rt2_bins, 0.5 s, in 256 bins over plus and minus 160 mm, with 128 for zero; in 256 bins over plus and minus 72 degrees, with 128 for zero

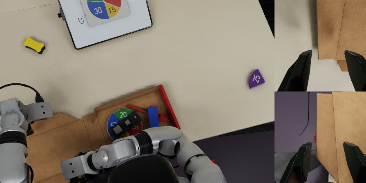R 142 184 52, -6 74 -67, 100 8 0, 46. L 320 289 53, -2 11 -99, -100 -7 2, 45. Camera 63 10 929, 29 -8 -95, -27 -96 0

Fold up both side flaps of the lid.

0 127 129 108 128 128 128 111 127 129 108 128 128 128 113
